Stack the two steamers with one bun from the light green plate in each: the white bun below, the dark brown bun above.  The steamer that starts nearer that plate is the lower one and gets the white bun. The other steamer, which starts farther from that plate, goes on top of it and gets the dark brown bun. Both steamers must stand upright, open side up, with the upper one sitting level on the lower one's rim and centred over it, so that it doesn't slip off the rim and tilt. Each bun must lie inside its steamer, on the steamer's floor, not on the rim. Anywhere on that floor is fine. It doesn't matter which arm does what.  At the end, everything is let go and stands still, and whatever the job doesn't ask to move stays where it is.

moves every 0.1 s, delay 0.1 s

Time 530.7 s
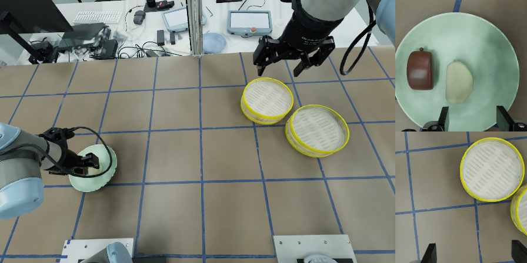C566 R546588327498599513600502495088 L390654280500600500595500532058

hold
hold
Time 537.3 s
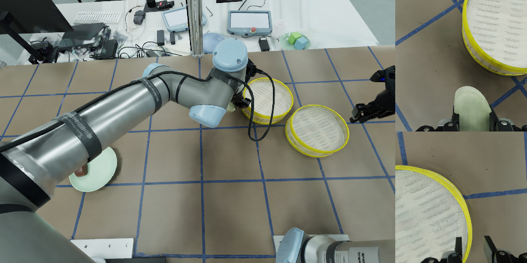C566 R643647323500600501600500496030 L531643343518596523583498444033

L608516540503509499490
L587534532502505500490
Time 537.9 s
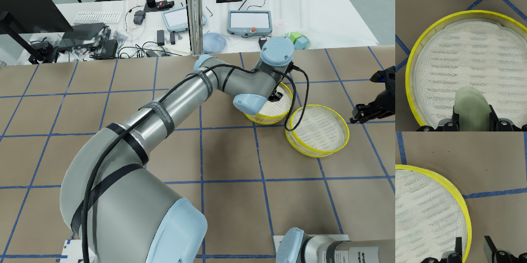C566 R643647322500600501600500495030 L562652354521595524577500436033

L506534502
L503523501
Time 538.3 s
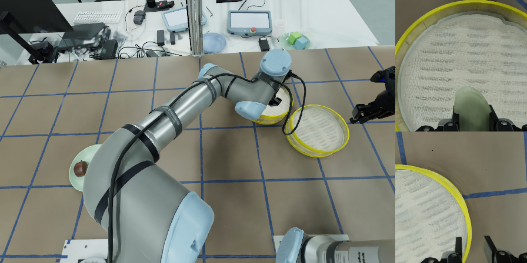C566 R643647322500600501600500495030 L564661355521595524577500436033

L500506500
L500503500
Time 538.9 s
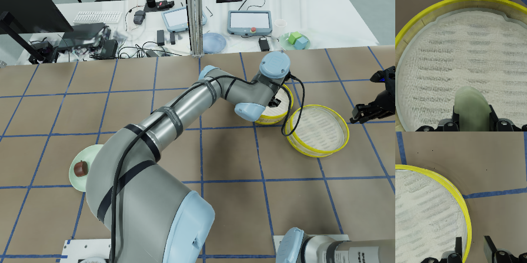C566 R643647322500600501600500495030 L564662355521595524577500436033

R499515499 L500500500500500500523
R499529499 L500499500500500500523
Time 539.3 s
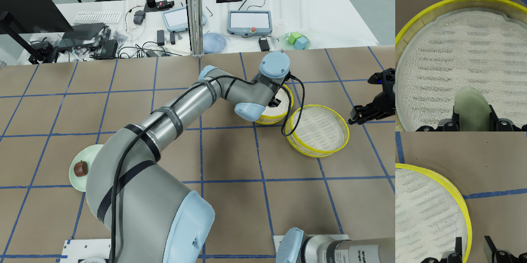C566 R643650322500600500600500496030 L564662355521595524577500436040

R499546499 L500480500500500500509
R499538499 L493461497
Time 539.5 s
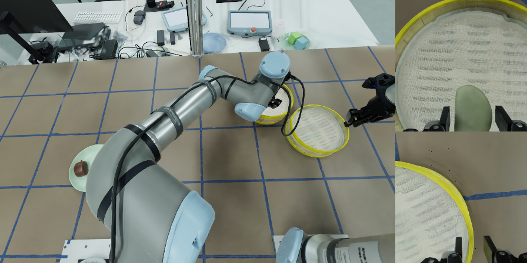C566 R643656322500600500600500496030 L564662355520595524577500436056

R499529499 L485442495
R499519499499500501470 L460442486
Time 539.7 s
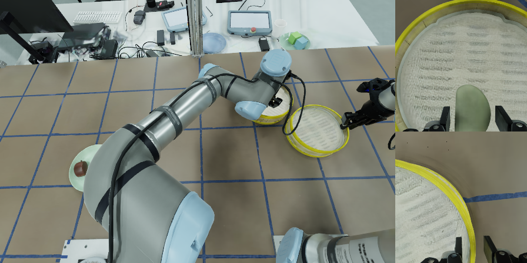C566 R643661322500600500600500496030 L564659355520595524577500436056

R499511499499500501470 L435449478499498500500
R499505500499500500470 L415465470498493500500
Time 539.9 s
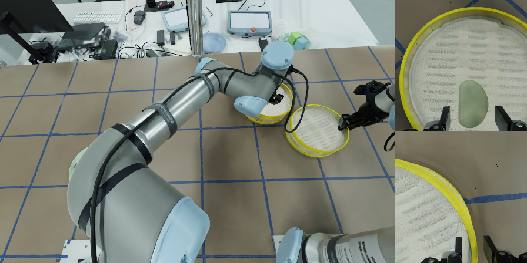C566 R643663322500600500600500496030 L561652354520595524577500436056

R500501500 L401479465497489500500
R500498500500500500479 L394490462496485500500
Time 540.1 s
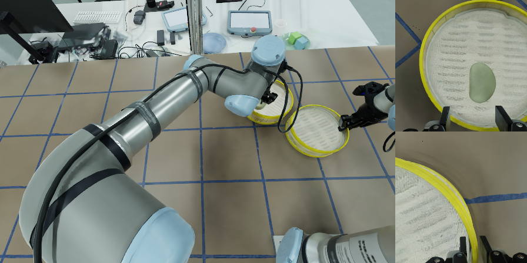C566 R643664322500600499600500496015 L551647350520595524578500437056

R500495500500500500491 L390497460495483500500
R500487500500500500491 L389500460494482501500
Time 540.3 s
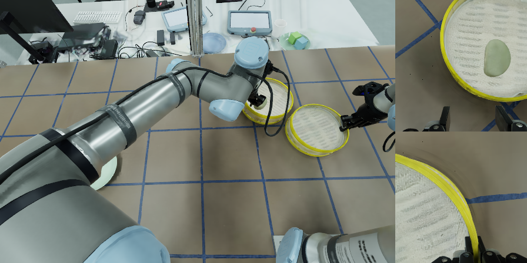C566 R643664322500600499600500496009 L538646346518596523581499442056

R500479501500500500491 L388502459494482501500
R500460501 L388503459494481501500
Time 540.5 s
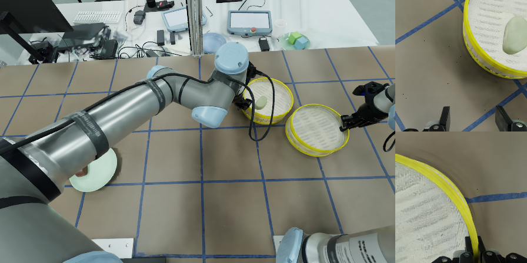C566 R643663322499600499600500496009 L525646341516596522586498448056

R500445501 L388503459494481501500
R494427506 L388503459494481501500
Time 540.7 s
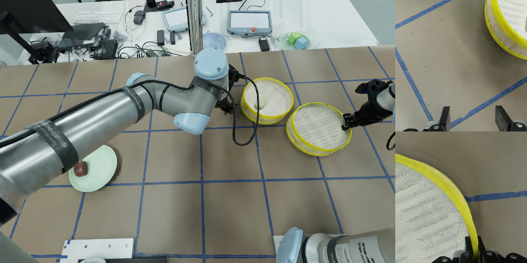C566 R643660322499600499600501496009 L512646336514597521589497455056

R488415511 L388504459494481501500
R469426528 L388504459494481501500
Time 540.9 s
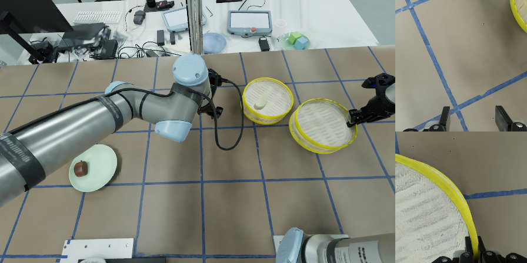C566 R642652322499600499600501496009 L498647331512597519593496462056

R451441543 L389504459494481500500
R435461556 L389504459494481500500
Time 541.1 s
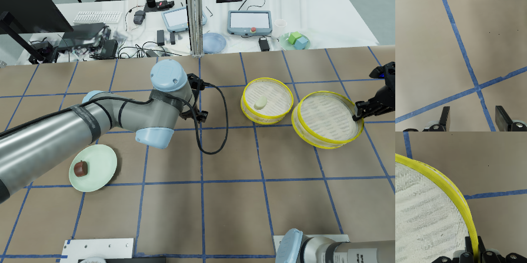C566 R640642325499600499600501496009 L484648326510598517595496470056

R425477564 L389504459494481500500
R419489568 L389504458495481501500
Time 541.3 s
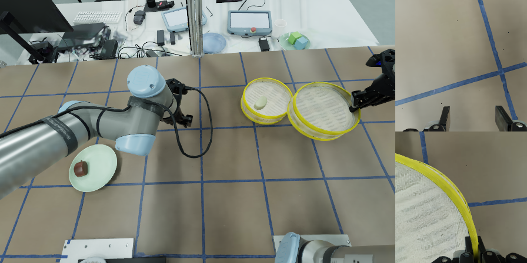C566 R632637331500600499600500496009 L471648322508598516597496478056

R416495571 L389504458494481501500
R420501568 L389505458494481501500
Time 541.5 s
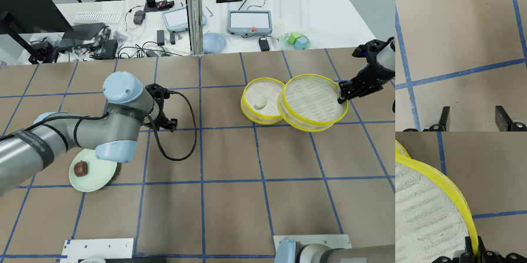C566 R623635339500600499600500496009 L457649317507599514599495486056

R424506564 L389505458494481501500
R437514553 L390505458494481501500
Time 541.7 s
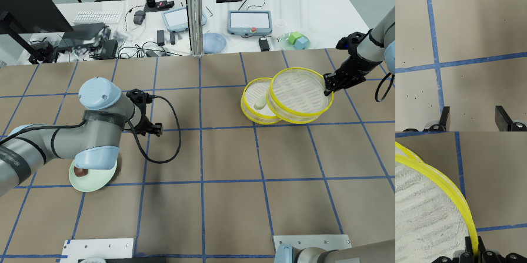C566 R613635348500600499600500496009 L444649312505599512600496494056

R448520544 L390505458494481501500
R464521530 L390505458494481501500
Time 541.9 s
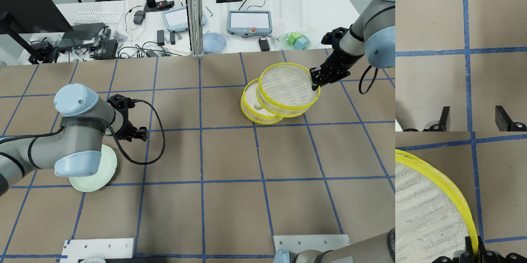C566 R605636355500600499600500496009 L430650307504599510600496502056

R476521520 L389505458494481501500
R486515511 L390505458494481501500
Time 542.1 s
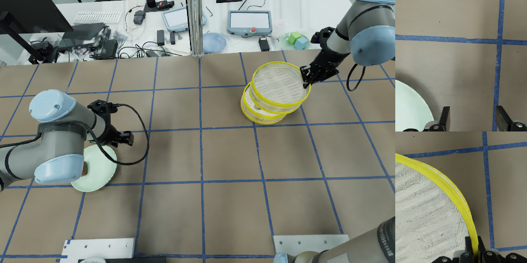C566 R600639359500600499600500496009 L417651302503600507599497510056

R493510506 L391505458494482501500
R496505503 L398504461495483501500
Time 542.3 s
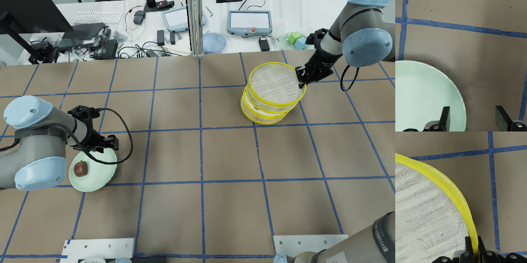C566 R598641360500600499600500496009 L403652297502600505598497518056

R498502502 L406504464495484501500
R499501501 L420503469496488501500
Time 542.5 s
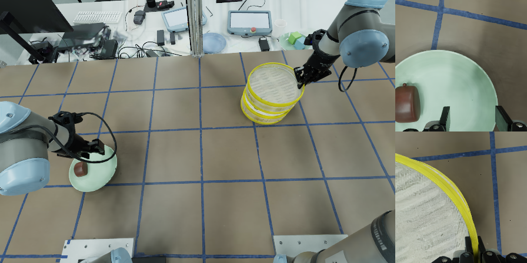C566 R598642361500600499600500496009 L391652292501600503597498525056

L432502473497491500500
L449501480498495500500
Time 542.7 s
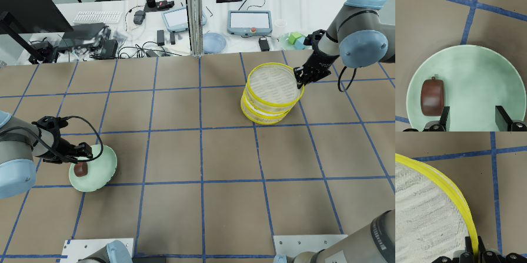C566 R598642361500600499600500496009 L381653289500600501595499531056

L462501485499497500500
L476500490
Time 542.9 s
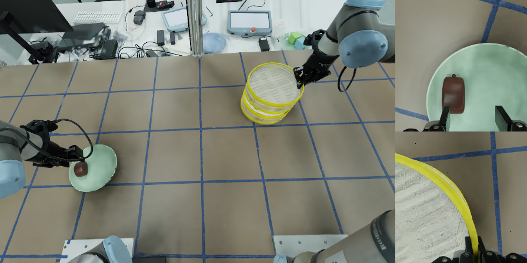C566 R597642361500600499600500496009 L374653286501600500594500533056

L486500494
L492500497
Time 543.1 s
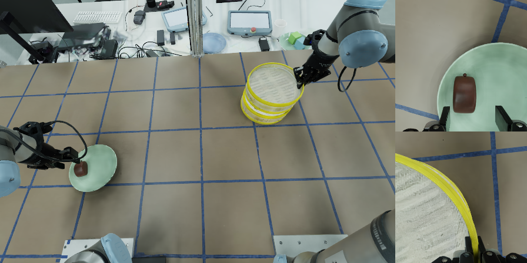C566 R597642361500600499600500496009 L370653285500600500594500534056

L496500498
L498499499
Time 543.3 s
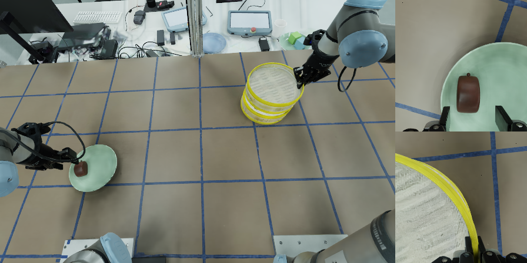C566 R597642361500600499600500496009 L369653284500600500594500534056

hold
hold
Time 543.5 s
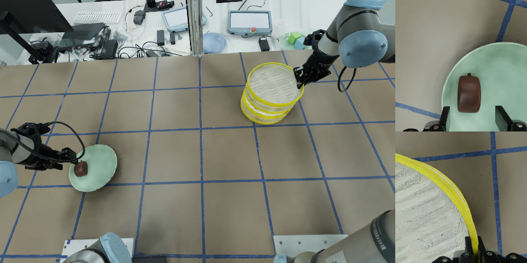C566 R597642361500600499600500496009 L369653284501600500594500534056

hold
R499504499 L499510500500502500500
R499509498500500499491 L498521500501505500500
R499512497 L498536500501506501500
R499514497 L498548500501507501500
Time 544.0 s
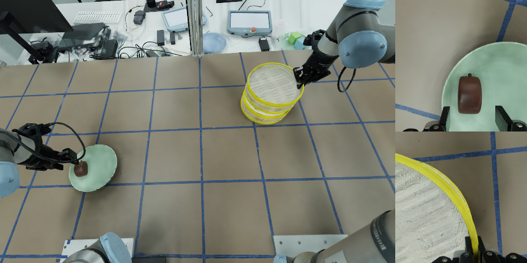C566 R597643361500600499600500496009 L369655284500600500595500533056

R499514498 L499545500500505500500
R499514498 L500539500500503500500
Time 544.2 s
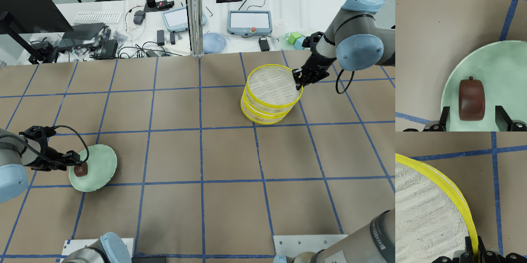C566 R597644361500600499600500496009 L369660284500600500595500530056

R499512499 L500526499500502500460
R500510499 L500516500500501500460
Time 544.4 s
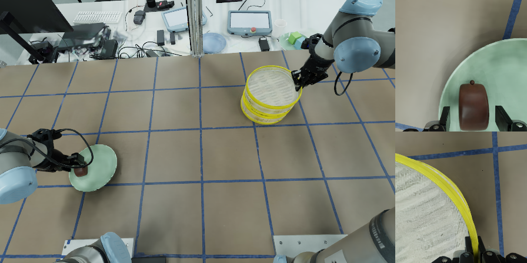C566 R597646360501600499600499496009 L369665284500600500596500528056

R500508499500500499517 L500508500500501500460
R500506499500500499517 L500504500
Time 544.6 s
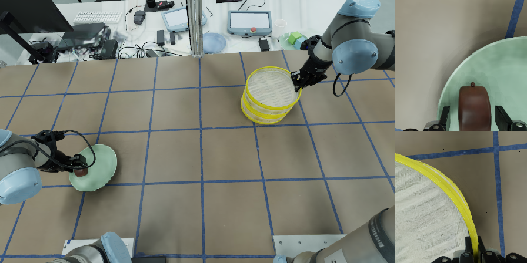C566 R597647360501600499600499496009 L369668284500600500596500528052

R500504499500500499517 L500502500500500500460
R500503499500500500517 L500501500500500500467
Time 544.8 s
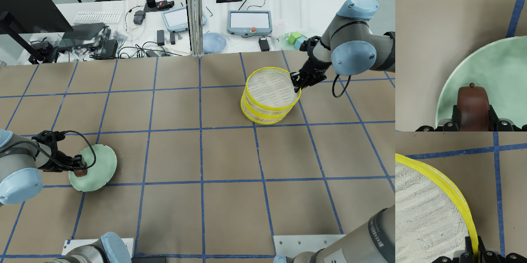C566 R597648360501600499600499496010 L369668284500600500596500528031

R500502499499500500514 L500501500500500500472
L500501500500500500472
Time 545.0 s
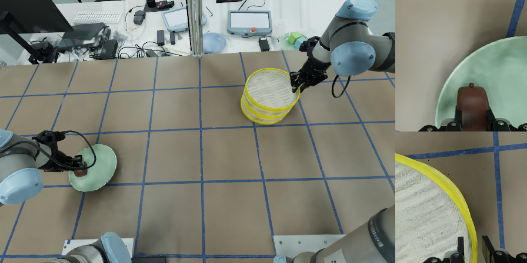C566 R597648360501600499600499496026 L369668284500600500596500528028

L500501500500500500472
hold
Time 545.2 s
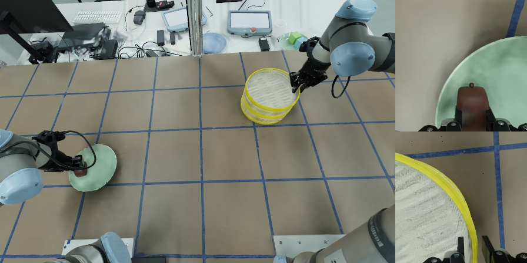C566 R597648360501600499600499496026 L369668284500600500596500528028

hold
hold
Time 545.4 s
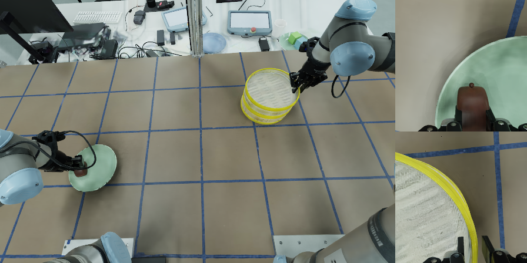C566 R597648360501600499600499496026 L369668284500600500596500528028

hold
hold
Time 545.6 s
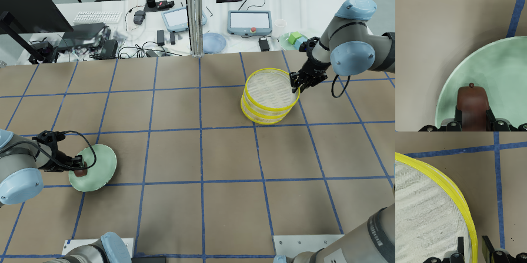C566 R597648360501600498600499496026 L369668284500600500596500528028

hold
R500490501 L500490500
R500479501 L500480500
R506457500 L506459502
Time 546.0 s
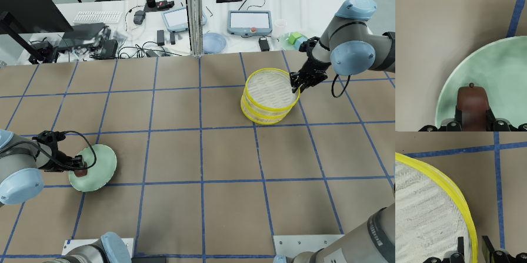C566 R597648360501600498600499496026 L369668284500600500596500528028

R513437500 L510440505
R540434498 L535434513502503500490
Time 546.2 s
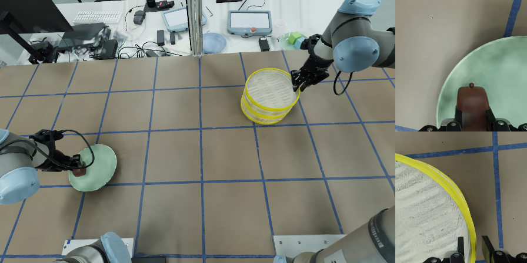C566 R597644360501600498600499496026 L369664284500600500596500528028

R566437497 L557433521503507500490
R583450496 L580446529504511499490
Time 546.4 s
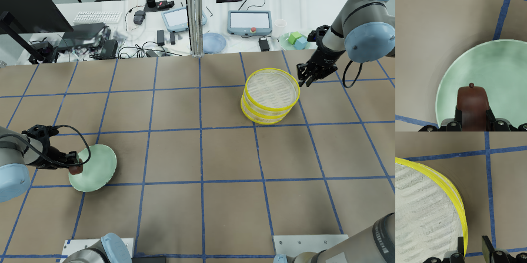C566 R601636360501600498600499496026 L372657285500600500596500527028

R592462495 L596459534505515499490
R585473495 L606470537506517499490
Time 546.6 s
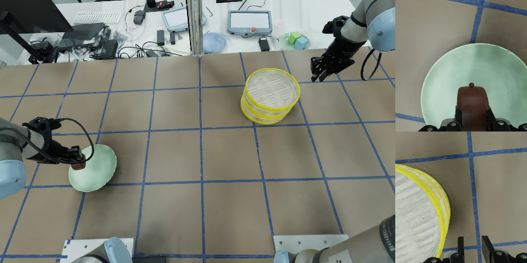C566 R610630360501600498600499496026 L380650289500600502597499523028

R576480495 L611477539506518499490
R559487496 L614481540506518498490
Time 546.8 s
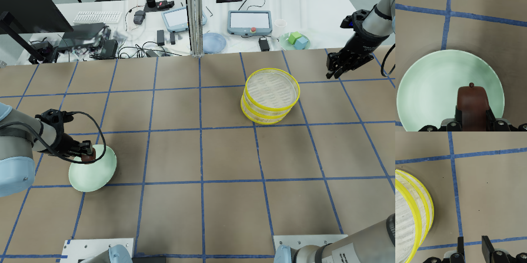C566 R621626359501600498600499496026 L393646293501600504599499516028

R544492497 L615484540506518498490
R528495498 L616485540506518498490
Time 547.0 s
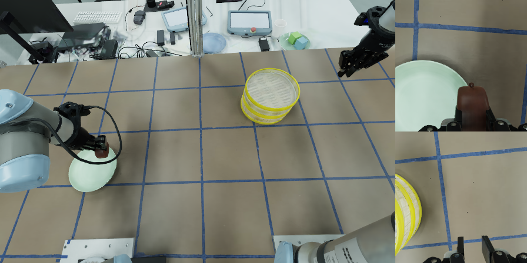C566 R629624359501600498600499496026 L406644298502600506600498509028

R517497499 L616486540506518498490
R509499500 L617486540507518498490
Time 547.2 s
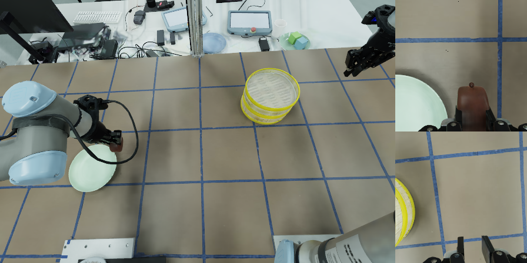C566 R633624359501600498600499496026 L420642303503600508600497501028

R505499500 L617486540507518498490
R502500500 L617486540507518498490
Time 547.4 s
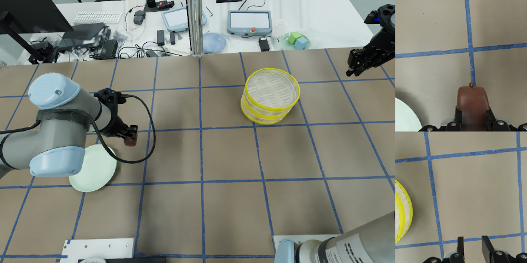C566 R634623359501600498600499496026 L433640308504599511600496493028

L617486540507518499490
L617486540506519499490
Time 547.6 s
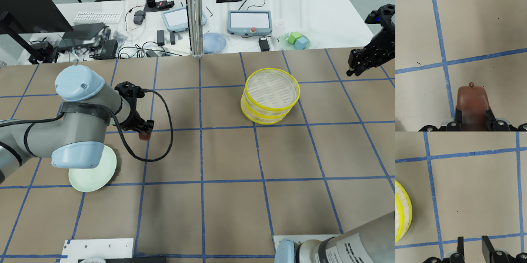C566 R634623359501600498600499496026 L447639313506599513599496486028

L617486540506519499490
L617486540506519499490
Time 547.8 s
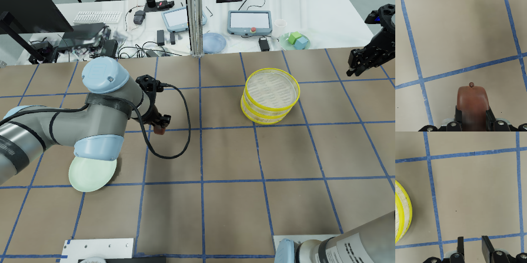C566 R634623359501600498600499496026 L461637318507599515597496478028

L617486540506518498490
L617486540506518498490
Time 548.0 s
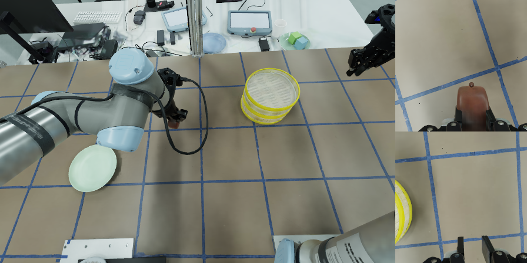C566 R634623359501600498600499496026 L475636323509598517595496470028

L617487540506518498490
L617487539506518498490
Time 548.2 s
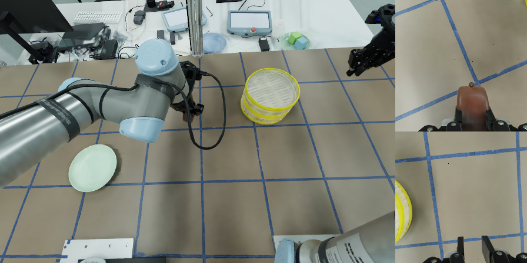C566 R634623359501600498600499496026 L489634328511598519593496463028

L617487539506519499490
L616487539506519499490
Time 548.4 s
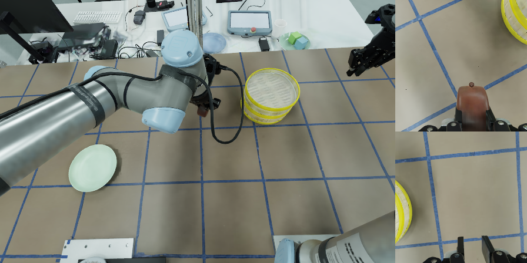C566 R635623359501600498600499496026 L503632333513597520590497456028

L616487539506519499490
L616487539506517499490
